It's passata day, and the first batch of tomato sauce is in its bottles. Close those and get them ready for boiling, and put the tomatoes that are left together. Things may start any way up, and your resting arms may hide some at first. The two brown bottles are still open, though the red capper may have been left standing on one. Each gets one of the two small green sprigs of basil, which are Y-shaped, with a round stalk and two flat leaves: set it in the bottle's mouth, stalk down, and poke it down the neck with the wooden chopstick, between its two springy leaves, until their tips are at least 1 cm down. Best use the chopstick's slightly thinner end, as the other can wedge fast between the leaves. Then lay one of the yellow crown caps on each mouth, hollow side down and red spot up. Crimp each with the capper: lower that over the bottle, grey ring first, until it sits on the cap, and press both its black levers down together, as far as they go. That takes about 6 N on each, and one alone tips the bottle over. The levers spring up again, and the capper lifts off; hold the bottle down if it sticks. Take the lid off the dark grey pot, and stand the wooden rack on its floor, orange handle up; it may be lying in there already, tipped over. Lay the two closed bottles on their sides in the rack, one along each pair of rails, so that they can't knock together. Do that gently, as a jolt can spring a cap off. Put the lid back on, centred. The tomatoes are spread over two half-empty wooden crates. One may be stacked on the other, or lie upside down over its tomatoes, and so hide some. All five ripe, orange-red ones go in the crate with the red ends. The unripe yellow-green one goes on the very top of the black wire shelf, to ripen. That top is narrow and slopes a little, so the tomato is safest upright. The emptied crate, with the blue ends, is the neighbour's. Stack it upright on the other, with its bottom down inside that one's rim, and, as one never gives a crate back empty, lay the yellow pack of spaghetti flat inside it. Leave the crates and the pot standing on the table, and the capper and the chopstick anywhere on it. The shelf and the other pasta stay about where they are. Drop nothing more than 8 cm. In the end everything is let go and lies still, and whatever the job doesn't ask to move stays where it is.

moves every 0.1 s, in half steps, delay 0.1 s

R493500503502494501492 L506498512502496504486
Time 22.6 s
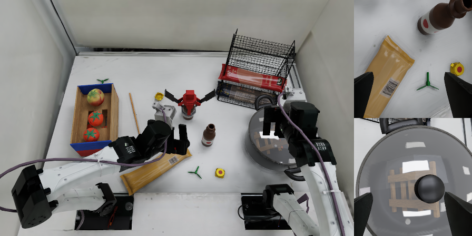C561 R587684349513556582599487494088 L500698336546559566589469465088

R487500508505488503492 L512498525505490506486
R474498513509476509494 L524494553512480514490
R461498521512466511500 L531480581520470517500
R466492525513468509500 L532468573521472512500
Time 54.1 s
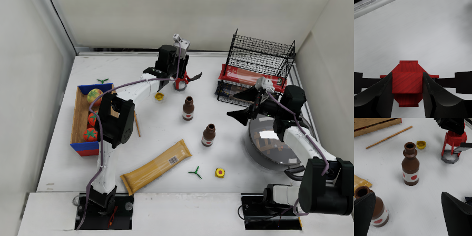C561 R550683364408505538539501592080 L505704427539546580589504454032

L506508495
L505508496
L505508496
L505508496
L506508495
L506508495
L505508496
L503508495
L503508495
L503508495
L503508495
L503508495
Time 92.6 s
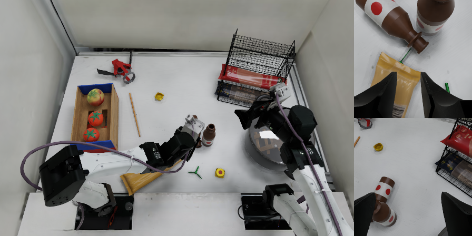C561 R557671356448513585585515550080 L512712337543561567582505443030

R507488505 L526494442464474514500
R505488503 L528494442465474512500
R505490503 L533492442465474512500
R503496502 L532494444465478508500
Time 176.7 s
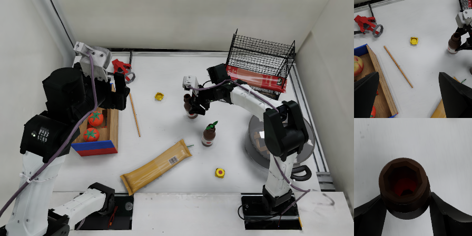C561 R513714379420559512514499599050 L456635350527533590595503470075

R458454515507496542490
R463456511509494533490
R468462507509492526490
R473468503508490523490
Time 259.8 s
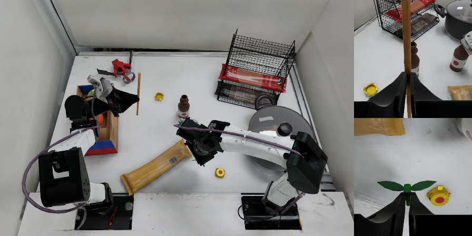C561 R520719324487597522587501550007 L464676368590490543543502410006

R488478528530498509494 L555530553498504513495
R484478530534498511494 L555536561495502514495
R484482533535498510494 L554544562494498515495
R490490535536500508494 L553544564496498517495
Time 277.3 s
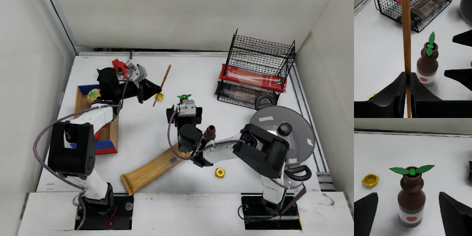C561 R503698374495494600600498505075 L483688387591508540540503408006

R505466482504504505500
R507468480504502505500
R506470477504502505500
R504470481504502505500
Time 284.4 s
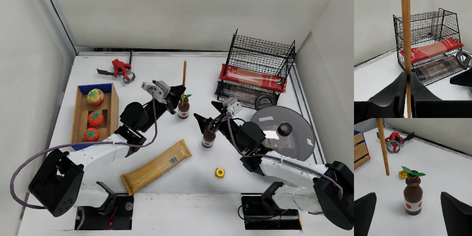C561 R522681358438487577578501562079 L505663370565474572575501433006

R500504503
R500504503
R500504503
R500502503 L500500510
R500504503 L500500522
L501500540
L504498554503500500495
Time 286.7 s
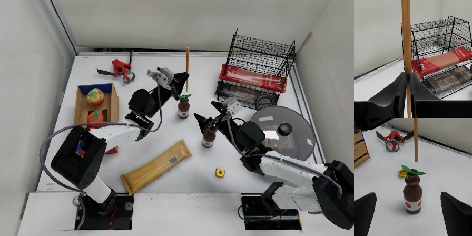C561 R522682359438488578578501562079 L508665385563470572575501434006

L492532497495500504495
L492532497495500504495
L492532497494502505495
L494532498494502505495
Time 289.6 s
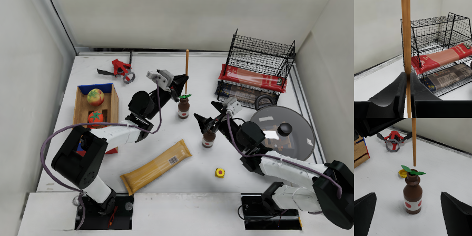C561 R522682359438488578578501562079 L507667384563471572575501434006

L496532502
L496530502
L494526501
L496524499
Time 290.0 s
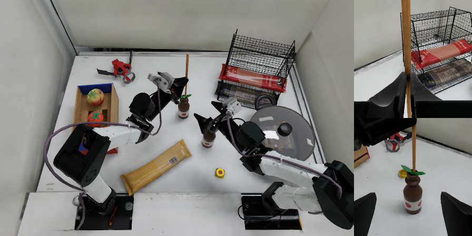C561 R522682359438488578578501562079 L508671385563473572575500434006

L496524499
L496524499
L496530499
L497538500
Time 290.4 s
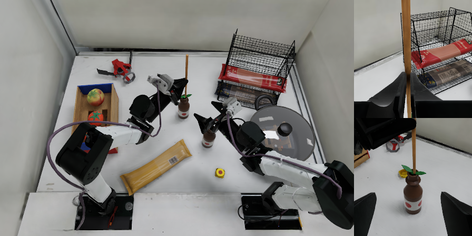C561 R522682359438488578578501562079 L507672384563471572575501434006

L497542500
L499548502494502505495
L497548500494502505495
L497542500497502505495
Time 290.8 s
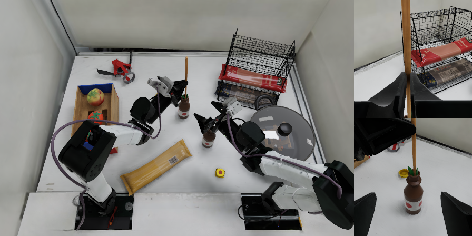C561 R522682359438488578578501562079 L507675384563471572575501434006

L498536499
L500528497
L499526494
L499524494
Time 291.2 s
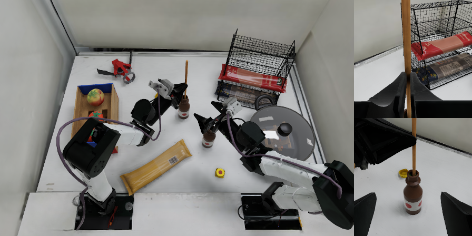C561 R522682359438488578578501562079 L507680385563473572575501434006

L499526494
L500524497
L500524497
L499524494
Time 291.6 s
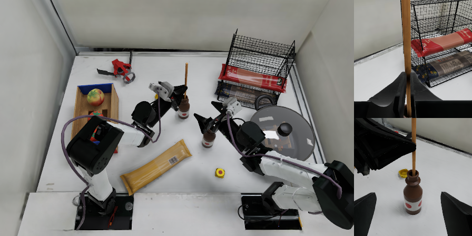C561 R522682359438488578578501562079 L507683385563473572575501434006

L499524494
L499524494
L500522497
L500528497
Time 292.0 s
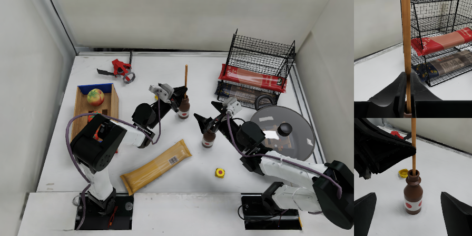C561 R522682359438488578578501562079 L507685385563471572575501434006

L499528494
L498528496495502504495
L498528496494502505495
L500528497494502505495
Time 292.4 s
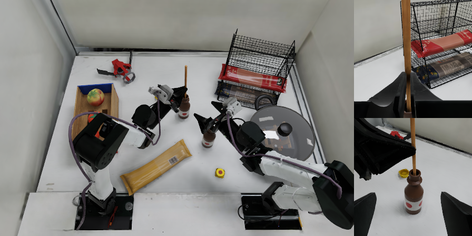C561 R522682359438488578578501562079 L507685385563469571575501434006

L500528497494502505495
L500528497494502505495
L500528497494502505495
L500528497494502505495
L501528498494502505495
L500528500493502507495
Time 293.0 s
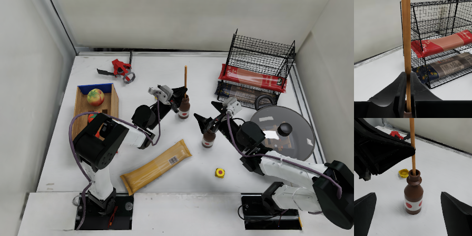C561 R522682359438488578578501562079 L507685384563469571575501434006

L500528500493502507495
L500528500493502507495
L500528500491502506495
L500528500491502506495
L500528500491502506495
L500528500491502506495
L500528500491502506495
L500528500493502507495
L501526498493500507495
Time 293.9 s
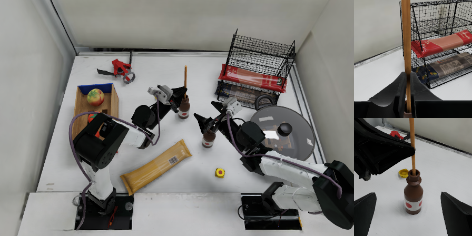C561 R522682359438488578578501562079 L507685384563468571575501434006

L500500500500500500495
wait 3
L502498501
L500494503
L501486506496500502495
L501478508495498504495
L501468508494498505495
L503458510495498504495
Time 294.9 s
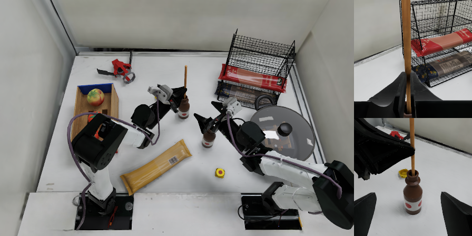C561 R522682359438488578578501562079 L507685384564471571575501434006

L501444508
L501432508
L499420504507498497495
L498406503511498495495
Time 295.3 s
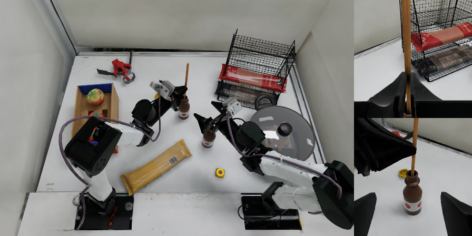C561 R522682359438488578578501562079 L507684385565478573575500433006

L497392500512498494495
L497380500515498493495
L498372496515498493495
L500368493515500493495
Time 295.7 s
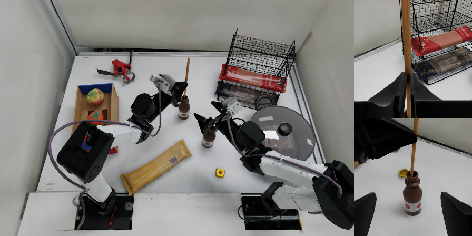C561 R522682359438488578578501562079 L507677385565479573575499433006

L499368492513500492495
L497370490512500494495
L495388489512498494495
L495402489511498495495
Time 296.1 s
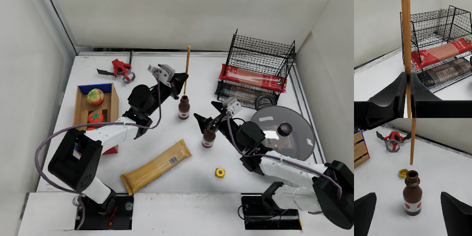C561 R522682359438488578578501562079 L507665385565478573575500433006

L497424490511498495495
L495434494512498494495
L495436494513498492495
L495432494516498491495
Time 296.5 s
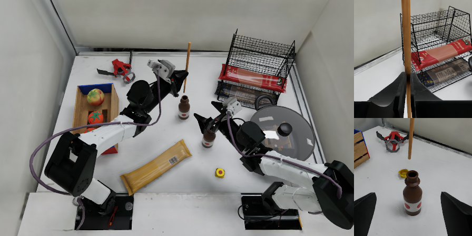C561 R522682359438488578578501562079 L507663385565481573575499433006

L496430492517498490495
L496428492519498491495
L496426492519498491495
L496426492519498491495
L496426492517498490495
L496426492520498489495
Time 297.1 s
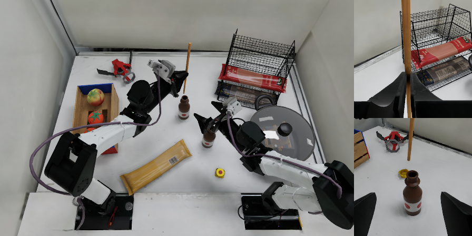C561 R522682359438488578578501562079 L507663385565482573575499433006

L495424494520498489495
L495424494520498489495
L495424494520498489495
L496424492520498489495
L496424492520498489495
L494428491517498490495
L493434493517498490495
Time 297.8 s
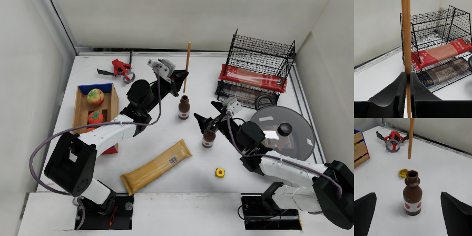C561 R522682359438488578578501562079 L507662385565481573575499433006

L495436494517498490495
L495440494516498491495
L495440494516498491495
L495440494516498491495
L495440494516498491495
L495440494516498491495
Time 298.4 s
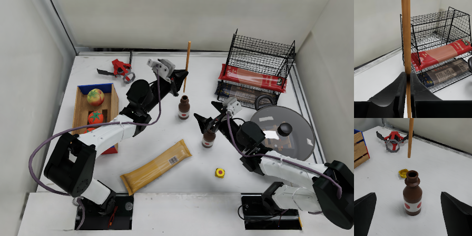C561 R522682359438488578578501562079 L507661385565480573575499433006

L495444494516498491495
L496458495512498494495
L500480497507500497495
hold
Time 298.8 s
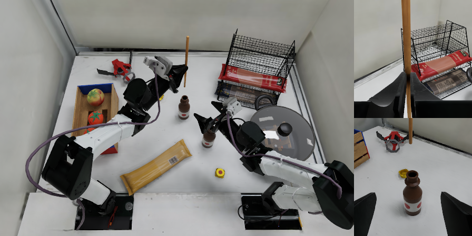C561 R522682359438488578578501562079 L506654384564473572575501433006

L502504501
L502504501
R512494501497504498500 L501506488498502506495
R523492502494506498500 L497508476494504513495
R546482498487514494500 L491512450486508524495
R563476493482520490500 L487524428479512534495
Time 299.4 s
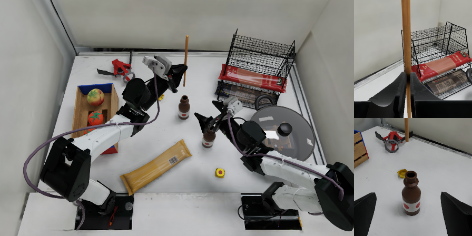C561 R523681359439488578579501562079 L506653384564473572575501434006

R578476489473526486500 L490538413472518544495
R588490489467530481500 L494556408467520550495
R571522493465524480500 L501568435469518544495
R572540492460524477500 L499582436465518546495
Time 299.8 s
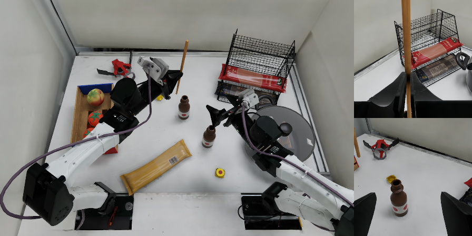C561 R534667358448489585585502552079 L502647370571485569570508429006

R576546492457526475500 L495588431460518550495
R566536490462524478500 L496578439466516542495
R558520487470520484500 L492564424467518543495
R549524486473516486500 L485562416468518546495
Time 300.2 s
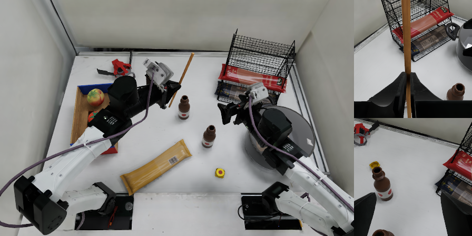C561 R542666359457504590590501543079 L500651362576506565565510424006

R539534490476514488500 L491560433471516538495
R529530491481510492500 L487562425470516543495
R514526490487506494500 L481568419468516546495
R510518492491504496500 L485562434470514540495
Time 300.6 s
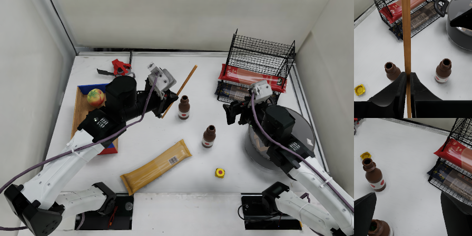C561 R546668358462513592592501538079 L499652352578523559557512419006

R509512494494504498500 L480558427470514543495
R509508494 L473562423468512546495
R508508496 L480556435471512541495
R508506496 L476558430472512544495
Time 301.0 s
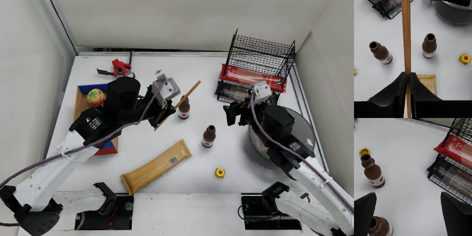C561 R546669358462515591592500538079 L497653341577539550549512414006

R508506496 L471568426467512550495
R508506496 L478564438472510544495
R508506496 L474560428471512545495
R508506496 L467560425470510550495
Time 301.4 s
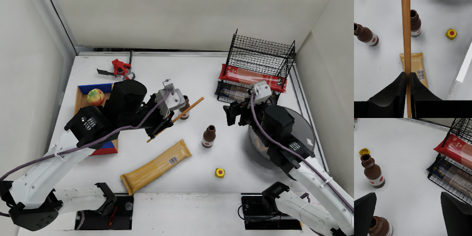C561 R546669358462515591592500538079 L495655331574554540542510410006

R508506496 L473552437472508544495
R508506496 L479566439473510545495
R507504497 L478586441472508547495
R504502498 L491606447475508546495
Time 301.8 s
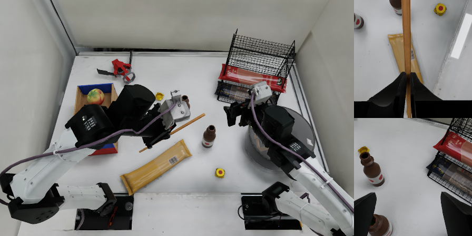C561 R547669358463516591593501537079 L493658322567568531534509406006

L503618458479508541495
L507628473482504539495
L513630482486504534495
L523622484489504529495
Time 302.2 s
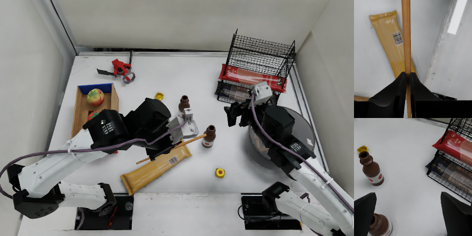C561 R547669358463517592593501537079 L493671315556580521527506404006

L528618488492504526495
L523590492493502520495
L522590493493502520495
L520594492493504520495
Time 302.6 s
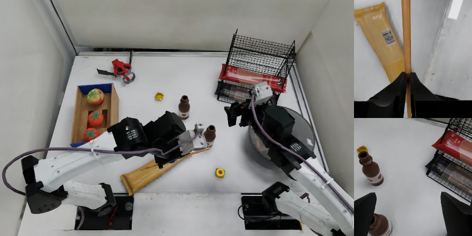C561 R548669358464517592593501537079 L497684313550585517523506403006

L522612486493506524495
L513600485494504523495
L513598485494504523495
L515598486495504521495
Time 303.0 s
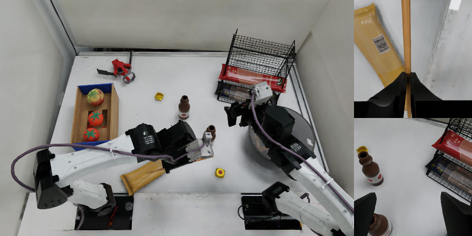C561 R548669358464517592593501537079 L501695312544589514519506402006

L516612484493506524495
L508600486493504524495
L503594485494504523495
L503582485496504519495
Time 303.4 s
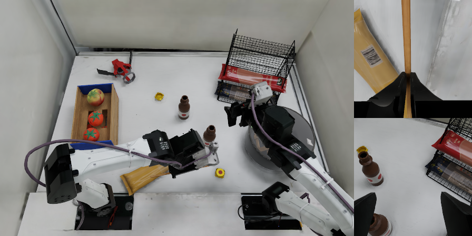C561 R548669358464517592593501537079 L505706311539591511515506401006

L501586484495504521495
L497586483494504523495
L490578486495504521495
L485562487495502518495
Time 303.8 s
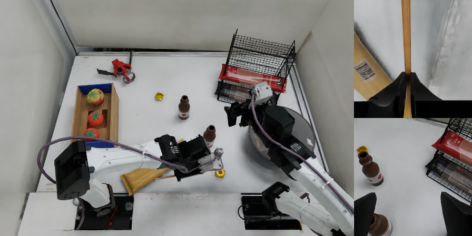C561 R548669358464517592593501537079 L508713310536593510513506401006

L483556486496502517495
L483554486495502518495
L480558483496502519495
L477558484495502521495
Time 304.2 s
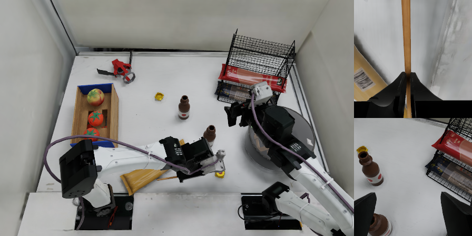C561 R548669358464517592593501537079 L510717310535593509512506401006

L476556486495502521495
L476556486495502521495
L473550486495502518495
L473544486495502518495
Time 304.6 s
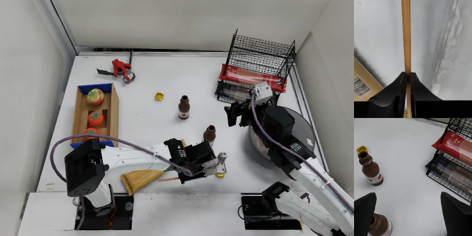C561 R548669358464517592593501537079 L511720310534594509511505401006

L470538487496500517495
L470536487496500517495
L469536485495500518495
L468538487495502518495
